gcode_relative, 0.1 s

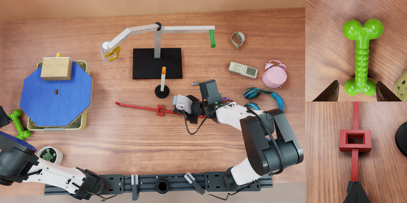R 277 -61 23, 13 71 -69, 98 -18 0, 0. L 231 596 93, 14 8 -99, 52 -85 1, 39. Camera 33 31 895, 32 0 -95, -2 -100 -1

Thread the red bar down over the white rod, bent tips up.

T1 G91 G1 X-1.1 Y0.0 Z9.9 A-0.1 B0.5 C0.0 S0.0
T2 G91 G1 X0.0 Y0.0 Z0.0 A0.0 B0.0 C0.0 S39.9
